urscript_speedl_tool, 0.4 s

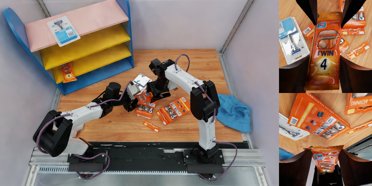R 42 854 472, -16 98 -6, 34 0 -94, 63. L -42 843 439, 78 49 39, 44 2 -90, 55. Camera 961, -2 86 50, 100 3 0

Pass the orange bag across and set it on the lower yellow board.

speedl(in_tool([0.000, 0.001, 0.000, 0.00, 0.00, 0.00]), a=5) # right
rq_move(192) # right
speedl(in_tool([0.001, 0.002, 0.002, 0.00, 0.01, 0.00]), a=5) # left
rq_move(220) # left
